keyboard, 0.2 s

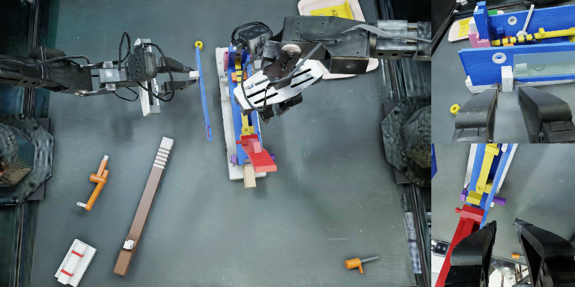R 101 704 231, -2 99 -16, 90 9 44, 18. L -59 770 337, 93 33 18, 14 16 -98, 11. Camera 874, -1 97 24, 100 1 0

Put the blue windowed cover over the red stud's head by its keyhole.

R> a7 f5 k1 e5 l2 L> d11 f5 s12 k3 e1 l3 x11
